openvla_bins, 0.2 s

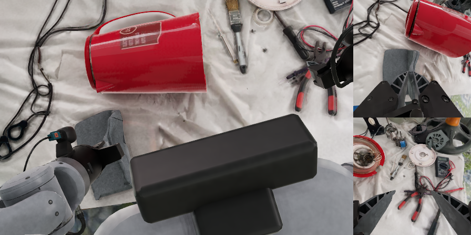R 286 -121 868, -24 -32 92, 87 -49 6, 78. L -137 59 882, 21 -27 94, 90 -33 -30, 9. Camera 985, 0 -20 -98

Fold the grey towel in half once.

128 128 128 128 128 128 255 120 131 131 128 130 123 0
